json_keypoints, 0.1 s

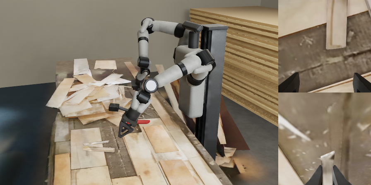R 242 -209 54, -8 -34 -94, 97 -26 1, 10. L 539 371 107, 45 -22 -87, -43 -90 0, 53. Camera 919 1637 781, -32 -88 -34, -94 34 0
{"right": {"points": [252.1, -168.4, 166.3, 227.8, -204.8, 53.6, 256.4, -212.5, 53.8]}, "left": {"points": [484.9, 397.0, 211.0, 523.0, 338.2, 107.1, 554.5, 403.8, 107.0]}}

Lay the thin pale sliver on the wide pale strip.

{"right": {"points": [264.1, -143.7, 195.4, 248.8, -183.5, 82.8, 268.6, -186.4, 82.9]}, "left": {"points": [484.9, 396.9, 211.0, 522.9, 337.7, 107.0, 554.7, 404.0, 106.9]}}
